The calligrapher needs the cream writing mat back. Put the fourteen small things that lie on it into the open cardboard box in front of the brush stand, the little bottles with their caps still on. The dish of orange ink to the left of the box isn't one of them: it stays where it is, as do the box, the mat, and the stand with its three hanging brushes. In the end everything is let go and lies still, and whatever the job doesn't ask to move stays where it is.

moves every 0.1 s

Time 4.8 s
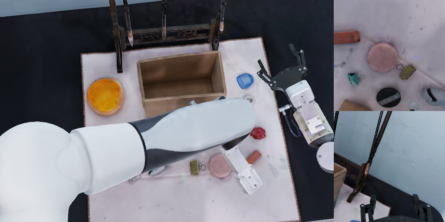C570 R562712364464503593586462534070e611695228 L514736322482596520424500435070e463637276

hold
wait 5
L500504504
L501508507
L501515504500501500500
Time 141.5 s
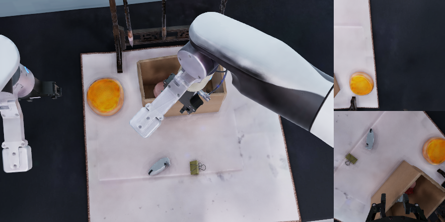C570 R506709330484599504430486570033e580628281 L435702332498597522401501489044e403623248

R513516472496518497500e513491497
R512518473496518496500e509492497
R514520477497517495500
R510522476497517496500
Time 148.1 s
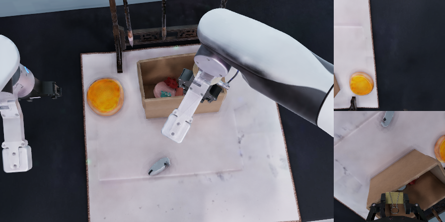C570 R515708338489599510411486543034e576617279 L435702332498597522401501489044e403623248

R500504533504482500490
R499510532504482499490
R499514530504481499490
R498523522504482499490
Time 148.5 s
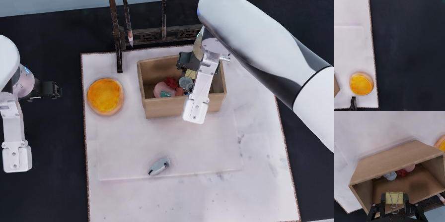C570 R514711351486598513403484516034e569625281 L435702332498597522401501489044e403623248

R500529516504483499490
R499534506504482499490e496527503
R500534500504483499490e502524502
R497524495501490501490
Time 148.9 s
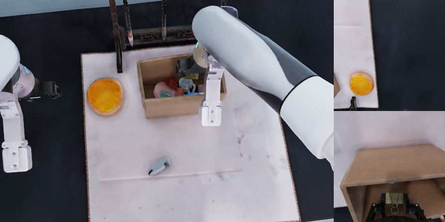C570 R514723355484597516402485491034e566634282 L435702332498597522401501489044e403623248

R499520497499497500490
R500519499500499500490
R500520498
R500516498
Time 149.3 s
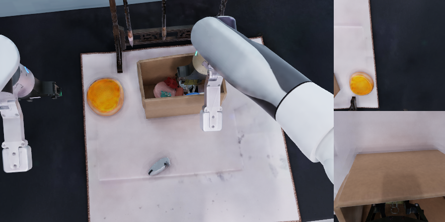C570 R514729354483597516402485489034e565638282 L435702332498597522401501489044e403623248

R500513499499499500490
R500511498
R500510498e502510500
R500510499e502510500
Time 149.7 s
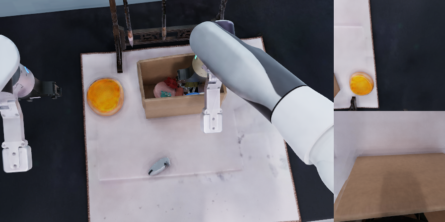C570 R514733354484597516402486488034e564641282 L435702332498597522401501489044e403623248

R498510498500500501490
R500509499
R500506498
R501503499
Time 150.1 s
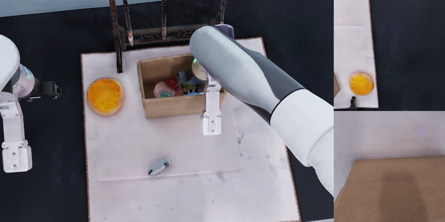C570 R514735354483597516402485487034e564643282 L435702332498597522401501489044e403623248

hold
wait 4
R501501500500500500514
R501500500500500500507
R500500500500500500506
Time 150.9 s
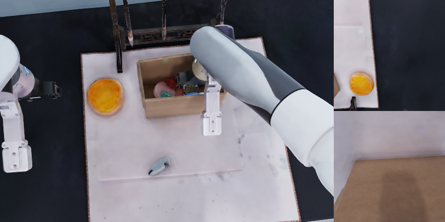C570 R514736354483597516402485487041e565643282 L435702332498597522401501489044e403623248

hold
hold
hold
R500486500
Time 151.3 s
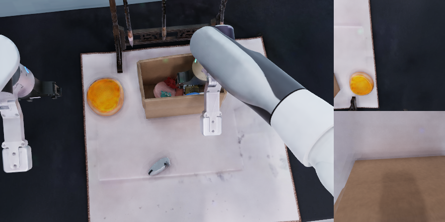C570 R514735354483597516402485487041e565642282 L435702332498597522401501489044e403623248

R500473500
R500456503499505500500
R500449503498511499500
R496453500498513499500
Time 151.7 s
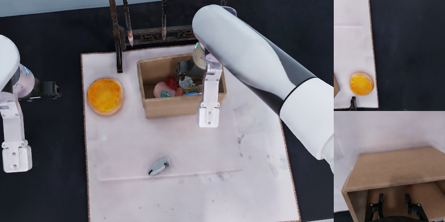C570 R515720353487598514401487499041e567634282 L435702332498597522401501489044e403623248

R494461495498513499500
R491472483498514499500e512484499
R488477475498514499500e515484498
R489486480498508501500
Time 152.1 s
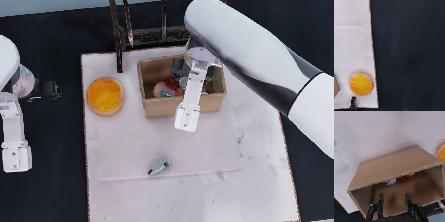C570 R511711346491599513402489518041e570628282 L435702332498597522401501489044e403623248

R490492480499508500500
R489496473499513498500
R487496473499510499500
R487500474499511499500
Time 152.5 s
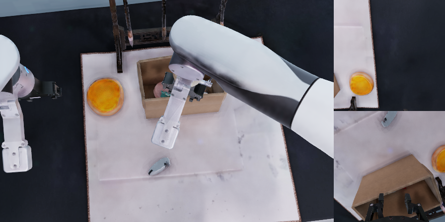C570 R508710336495599512407491535041e572625281 L435702332498597522401501489044e403623248

R487504471498514498500e494487498
R487504473498510499500e491487498
R490507477500510498500
R489513474500514497500
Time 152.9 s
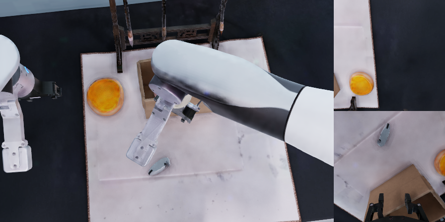C570 R504713325500599511415494552041e569622281 L435702332498597522401501489044e403623248

R489514475499510498500
R489518476499510498500
R490522476499514498500
R490521477499511498500
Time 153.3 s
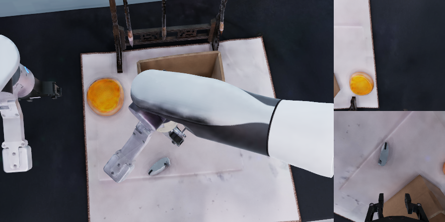C570 R500719317504599510425497566041e565624281 L435702332498597522401501489044e403623248

R491521479499510498500e486507500
R491520480499510498500e486509500
R493519482500509498500
R494514486499507499500
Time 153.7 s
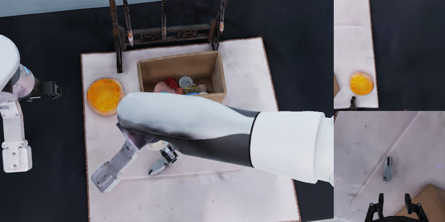C570 R498728309509599508436499577041e560629281 L435702332498597522401501489044e403623248

R494512489499505499500
R495510493500505499500
R495510493500504500500
R497508495500504500500
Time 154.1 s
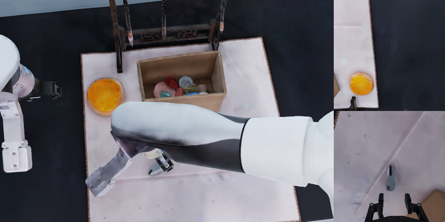C570 R497731307511599508441500581041e558631281 L435702332498597522401501489044e403623248

R497507495500503500500
R496506496500503500500
R497506495500503500500
R497506496500503500500
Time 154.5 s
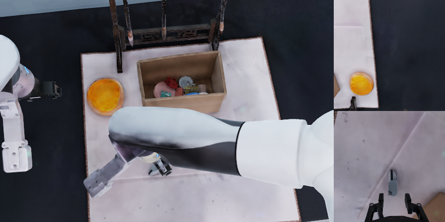C570 R496734305512599507446500584041e557634281 L435702332498597522401501489044e403623248

R497504496
R497501498
R498499500
R498499500
R498499500
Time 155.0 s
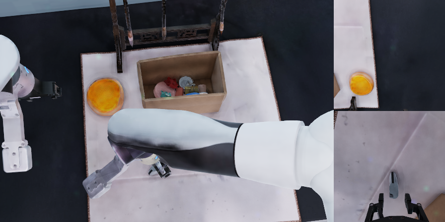C570 R496735304512599507446500584041e556635281 L435702332498597522401501489044e403623248

hold
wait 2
R499508500
R499515500
R501518499
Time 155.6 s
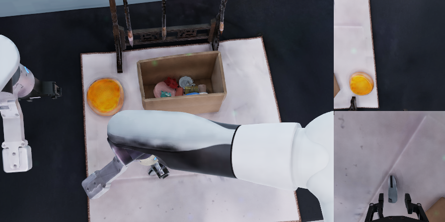C570 R495738304511599507446500584041e556637280 L435702332498597522401501489044e403623248

R502513499
R502510499
R501509500
R502510500e501513500
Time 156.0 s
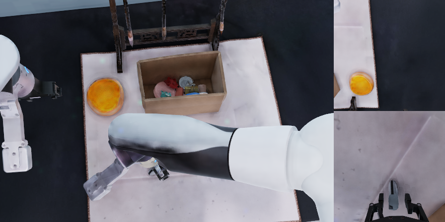C570 R495742304511599508446500584041e555639280 L435702332498597522401501489044e403623248

R502509500e502514500
R501509497
R501508499
R501505500
